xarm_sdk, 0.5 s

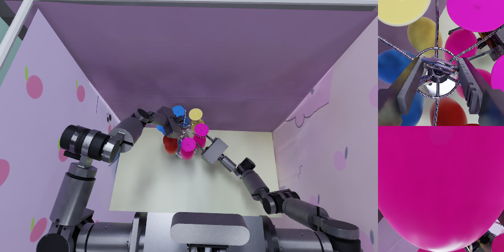R 497 -1 212, 65 75 13, -76 64 9, 71. L 509 88 349, 24 -52 -82, -91 -42 1, 29. Camera 52 38 1330, 42 2 -91, 3 -100 -1
right.set_servo_cartesian([497.4, -1.3, 211.9, 36.2, 81.1, 85.9])
right.set_gripper_position(769)
left.set_servo_cartesian([508.6, 88.3, 349.2, 179.6, -35.2, -64.7])
left.set_gripper_position(313)

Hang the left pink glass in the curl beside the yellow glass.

right.set_gripper_position(850)
left.set_servo_cartesian([508.5, 88.2, 349.2, 179.5, -35.2, -64.6])
left.set_gripper_position(243)
